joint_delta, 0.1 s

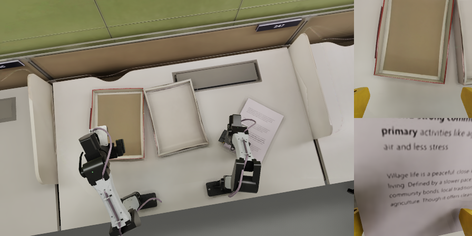R joints -15 90 45 -50 12 24, 204 -317 31, -12 -17 -98, -61 -77 20, 94. L joints 13 76 97 -84 7 13, 269 274 315, 45 -1 -89, -1 -100 1, 94. Camera 81 10 1431, 22 -4 -98, -18 -98 0

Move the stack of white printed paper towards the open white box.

R440460447521544336500
